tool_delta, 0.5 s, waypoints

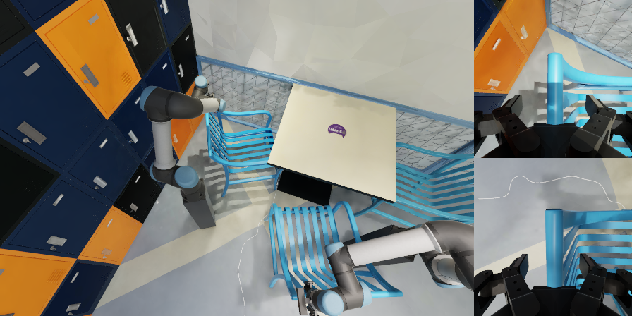R 323 1189 -67, -1 100 0, -3 0 100, 64. L -232 1179 1143, -5 93 36, 99 0 14, 80. Camera 1270, 0 87 49, 100 0 0

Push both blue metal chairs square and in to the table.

R496501518500499500500 L504503521500500501484
